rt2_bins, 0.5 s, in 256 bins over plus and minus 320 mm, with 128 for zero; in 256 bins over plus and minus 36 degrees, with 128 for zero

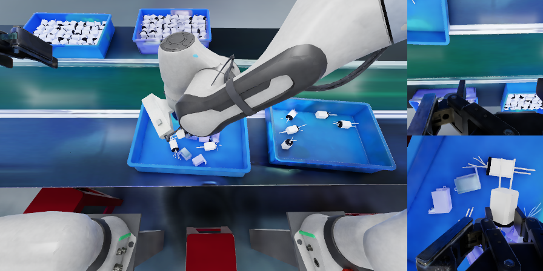R 341 102 95, -3 3 -100, 87 49 -1, 31. L 344 399 387, 44 2 -90, -1 100 2, 88. Camera 35 52 655, 46 -2 -89, -1 -100 2

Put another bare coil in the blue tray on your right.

0 130 77 136 128 128 129 255 128 128 128 128 128 128 1
